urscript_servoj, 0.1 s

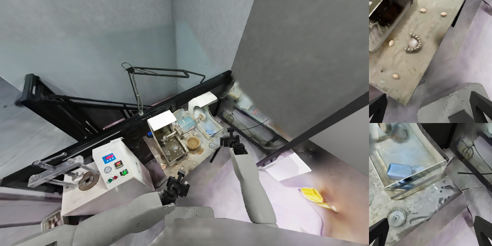R joints 5 -8 1 97 0 -41 0, 599 -278 213, 78 -6 -63, 2 -99 13, 89. L joints 5 50 -68 -117 60 22 -46, 306 81 149, 53 -23 -81, -40 -92 0, 89. Torso joints -100. Base. Camera 159 59 943, 63 -1 -78, 0 -100 1
servoj([0.0912, -0.1438, 0.0108, 1.6884, -0.0082, -0.7095, 0.0016]) # right
rq_move(2) # right
servoj([0.0873, 0.8645, -1.1935, -2.0419, 1.0463, 0.3882, -0.8037]) # left
rq_move(2) # left
set_torso([-0.100])
set_base([0.000, 0.000, 0.0000])

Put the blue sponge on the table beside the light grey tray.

rq_move(3) # right
set_base([0.008, -0.006, 0.0126])
